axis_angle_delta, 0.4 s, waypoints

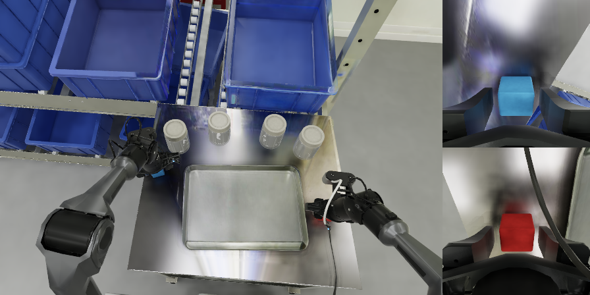R 310 -244 26, 20 -1 -98, 6 100 0, 60. L 411 283 26, 20 7 -98, -37 93 -1, 58. Camera 73 58 819, 48 3 -88, 7 -100 1

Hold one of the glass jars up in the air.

right position: 2.9 -0.1 2.3; rotation: -0.06 -0.98 0.21 8.1; gripper: 8.6
left position: 0.0 -0.1 0.8; rotation: 0.47 0.36 -0.81 0.4; gripper: 6.0
